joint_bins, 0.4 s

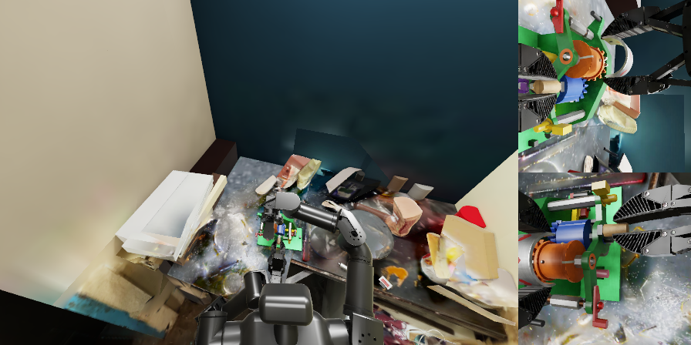R joints -110 -17 97 -82 1 -17 88, 512 -3 216, 26 -10 -96, 16 99 -6, 59. L joints -15 18 -51 -142 44 48 72, 416 -30 164, 95 -17 -26, -17 -99 0, 16. Camera -75 76 1192, 70 -1 -71, -2 -100 0

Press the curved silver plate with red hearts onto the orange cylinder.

128 131 132 130 130 130 127 45 128 128 128 128 128 128 128 0
